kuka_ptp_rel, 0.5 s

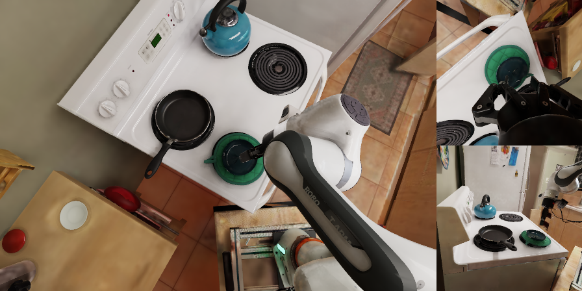R joints 5 -31 11 -156 37 124 -27, 332 186 108, -6 41 -91, -32 86 41, 63. Camera 225 300 749, 22 -2 -97, -6 -100 1

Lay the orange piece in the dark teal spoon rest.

PTP_REL {A1 7.58, A2 -6.74, A3 3.88, A4 -4.47, A5 1.95, A6 1.18, A7 -0.86}
GRIP(88.9)
